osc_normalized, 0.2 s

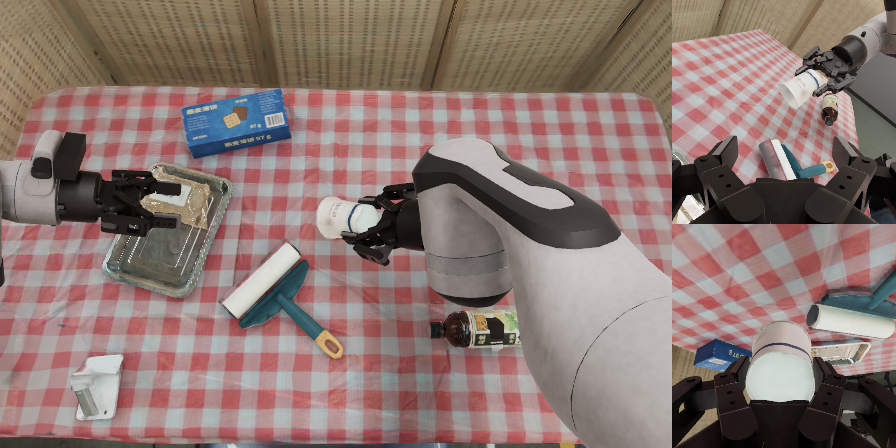R 530 -37 152, 26 70 -66, -93 37 3, 57. L 515 246 196, 14 -92 -36, -79 -32 53, 85. Camera 253 -19 860, 35 2 -94, 8 -100 1

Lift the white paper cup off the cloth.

[-0.039, 0.044, 0.064, 0.208, -0.077, 0.001, -0.34, -0.088, -0.116, 0.077, -0.104, 0.107, 0.160, -1.00]
